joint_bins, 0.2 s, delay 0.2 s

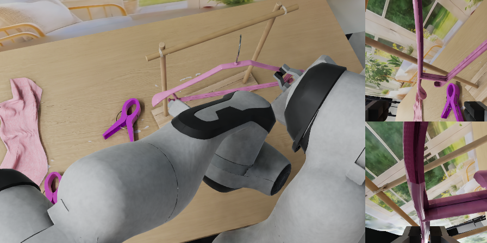R joints -25 14 -28 -149 101 72 2, 410 -407 265, 81 53 24, -7 49 -87, 9. L joints -50 12 -15 -129 77 104 -28, 377 -158 250, 82 42 -38, -12 -53 -84, 78. Camera -4 -43 1070, 40 -11 -91, -27 -96 0

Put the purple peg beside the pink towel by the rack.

128 130 128 131 127 127 130 0 136 119 134 117 117 147 134 255
